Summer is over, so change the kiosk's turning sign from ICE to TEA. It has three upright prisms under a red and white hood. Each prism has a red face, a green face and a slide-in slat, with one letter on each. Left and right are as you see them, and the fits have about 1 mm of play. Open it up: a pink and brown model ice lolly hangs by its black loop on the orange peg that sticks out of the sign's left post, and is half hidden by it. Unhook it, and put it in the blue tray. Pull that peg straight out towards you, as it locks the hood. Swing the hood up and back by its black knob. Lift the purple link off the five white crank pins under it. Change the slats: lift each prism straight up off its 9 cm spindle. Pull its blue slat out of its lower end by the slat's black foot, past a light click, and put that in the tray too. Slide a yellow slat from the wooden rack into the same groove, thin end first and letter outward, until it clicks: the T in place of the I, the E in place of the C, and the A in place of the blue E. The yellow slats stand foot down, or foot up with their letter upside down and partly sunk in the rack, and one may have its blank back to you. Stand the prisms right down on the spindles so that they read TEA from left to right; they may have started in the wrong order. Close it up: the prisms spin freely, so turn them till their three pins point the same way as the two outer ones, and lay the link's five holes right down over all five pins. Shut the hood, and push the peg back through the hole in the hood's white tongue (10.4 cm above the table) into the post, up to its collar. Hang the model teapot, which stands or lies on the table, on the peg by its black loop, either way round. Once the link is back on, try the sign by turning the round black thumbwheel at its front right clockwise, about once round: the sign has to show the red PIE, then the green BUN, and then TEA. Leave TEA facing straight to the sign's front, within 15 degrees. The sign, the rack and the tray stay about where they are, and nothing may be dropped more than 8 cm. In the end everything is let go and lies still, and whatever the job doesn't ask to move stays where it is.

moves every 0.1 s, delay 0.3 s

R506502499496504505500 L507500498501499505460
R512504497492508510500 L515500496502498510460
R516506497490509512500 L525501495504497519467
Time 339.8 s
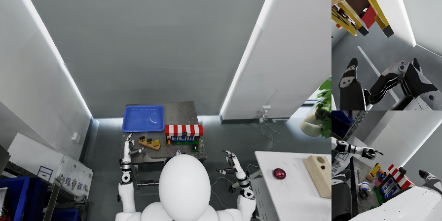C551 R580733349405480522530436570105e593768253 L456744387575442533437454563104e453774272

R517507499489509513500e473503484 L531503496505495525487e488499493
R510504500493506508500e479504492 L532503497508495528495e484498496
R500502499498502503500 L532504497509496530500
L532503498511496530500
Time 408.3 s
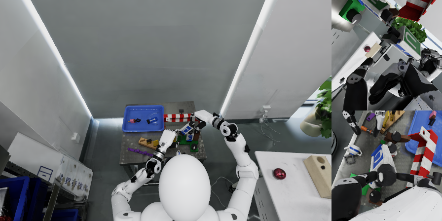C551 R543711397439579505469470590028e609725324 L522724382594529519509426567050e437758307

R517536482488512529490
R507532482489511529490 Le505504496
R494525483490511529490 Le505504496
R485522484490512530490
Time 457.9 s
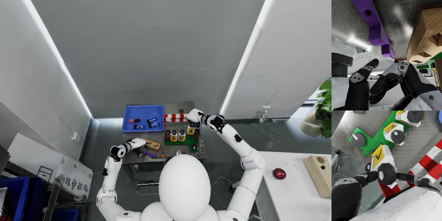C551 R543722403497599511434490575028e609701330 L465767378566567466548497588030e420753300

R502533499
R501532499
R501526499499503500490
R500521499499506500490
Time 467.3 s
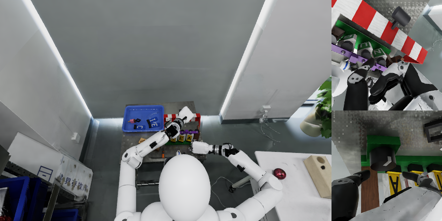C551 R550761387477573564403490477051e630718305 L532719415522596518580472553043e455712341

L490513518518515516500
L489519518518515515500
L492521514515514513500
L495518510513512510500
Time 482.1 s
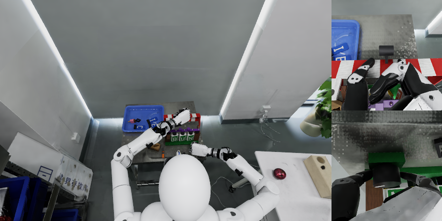C551 R551769386486574566401492488043e628727302 L528724427502580560600497501044e444708340

R487498499500533503500
R488499500500533503500
R489499502500533502500
R492499502500532501500
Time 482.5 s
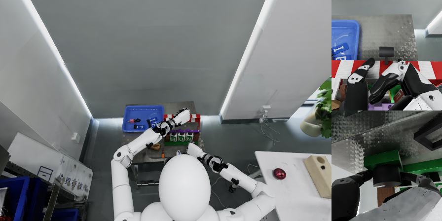C551 R549769385516574565406492532043e624735300 L528724427502580560600497501044e444708340

R495499501500530501500e443533517
R500498500500519501529e464520508
R503498498500509501529
R507499499500493499515
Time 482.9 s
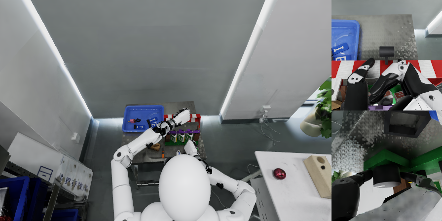C551 R550769386546573550432492573043e608749306 L528724427502580560600497501044e444708340

R509502499499481498505
R516503500500475496500
R517504501499471496500
R515505502499468497500
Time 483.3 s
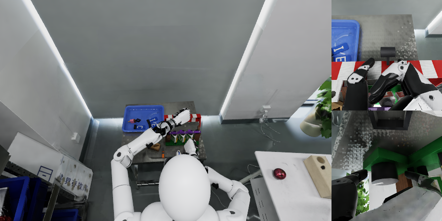C551 R550768386546574549434491575059e605751307 L528724427502580560600497501045e444708340

R515504504499467497500
R513503503499467497500
R509500504500468499500
R504500500500469499493e505482508
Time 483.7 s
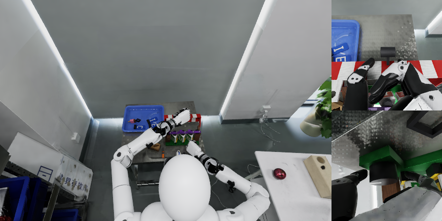C551 R551769387519573565408491537059e622738300 L528724427502580560600497501045e444708340

R500499498499469500493
R500500499499483500473
R501498503500497500475
R499500500500500500493
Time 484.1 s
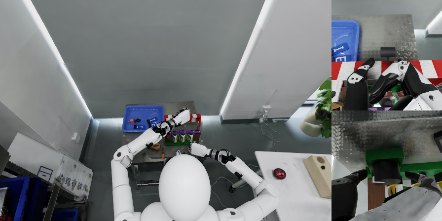C551 R552769386486573567401492489059e628728300 L528724427502580560600497501045e444708340

R499500499500499500494
R499500499500499500494
R499500499500500500504
R492500492499506501500
R484499485499512502500
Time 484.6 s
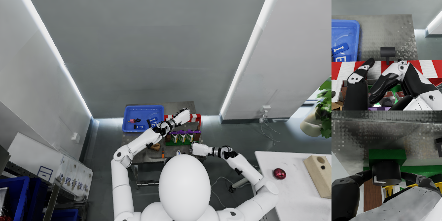C551 R552769387481574565402492480043e628727302 L528724427502580560600497501045e444708340

R483499486499520503500
R486499492499528503500
R488500497499532503500
R487500499500533503490
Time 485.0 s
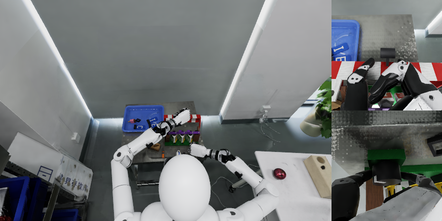C551 R550769385491574567400492496043e628730300 L528724427502580560600497501045e444708340

R488500500500534502490
R489501501499534502490
R492501501499531502490
R496500501500529501490
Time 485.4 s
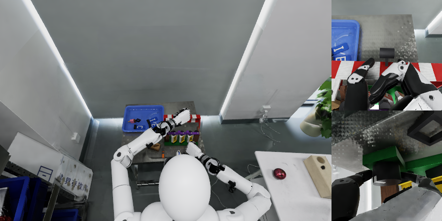C551 R550769385524574563411492544043e620741300 L528724427502580560600497501045e444708340

R498500500500518501529
R500500500500507501529
R500500500500501500516
R501501500499501499505
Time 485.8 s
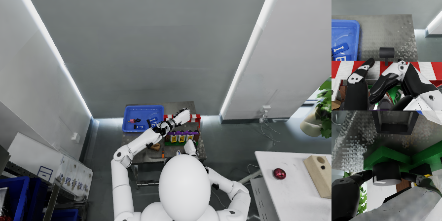C551 R550769386549573547438491578044e602753307 L528724427502580560600497501045e444708340

hold
hold
R501502499
R501503499
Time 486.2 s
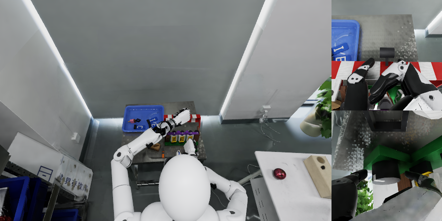C551 R550768386550574545441491580059e599754308 L528724427502580560600497501045e444708340

R501502499
hold
hold
hold
R499489501
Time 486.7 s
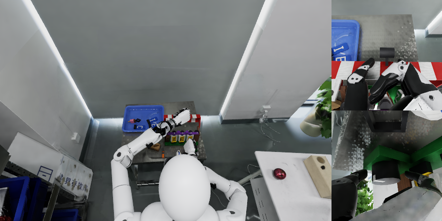C551 R550769386551574545441492580059e599754308 L528724427502580560600497501045e444708340

R499478501501499501500
R492476500503497501471
R487484495502496500471
R471487487502490499486
R456486482503484498500
R444488476505479498500
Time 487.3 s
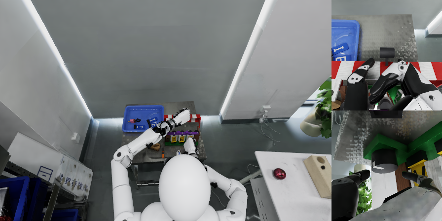C551 R549763385550573547439491579042e599753310 L528724427502580560600497501045e444708340

R437489472506477498500e480510500
R440494469505478498500e478513497
R443500467504480498500
R454507475503484498500
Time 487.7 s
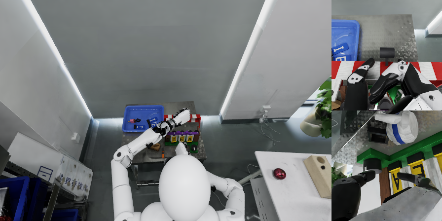C551 R531758377540569561422491562034e595754311 L528724427502580560600497501045e444708340

R462510485503487499500
R469518497503489498500
R471524503503488498500
R474524509503489499500
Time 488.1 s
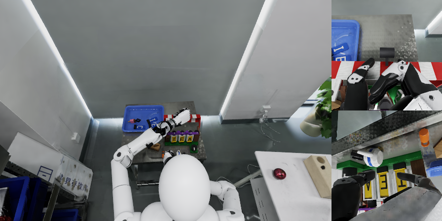C551 R511760365525563573408491539034e588757311 L528724427502580560600497501045e444708340

R476522512503489500500
R486512509502494500500
R497503504
R499498501
